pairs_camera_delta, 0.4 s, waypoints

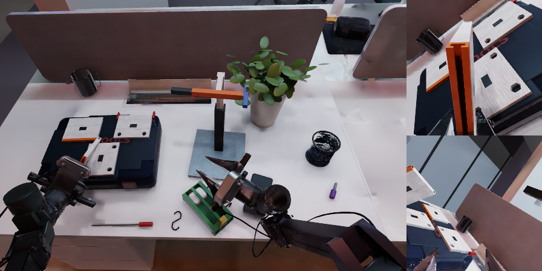R 5 78 670, -84 -53 10, 52 -85 -8, 36. L -343 99 720, 6 -51 86, 84 48 23, 11. Camera 815, -3 -61 -79

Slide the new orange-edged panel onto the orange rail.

R: position x=-24 y=-8 z=-30 rotation rx=+3.6 ry=-3.3 rz=+11.8 grip=+1 | L: position x=+57 y=-36 z=-41 rotation rx=-8.9 ry=+14.2 rz=-20.3 grip=-11
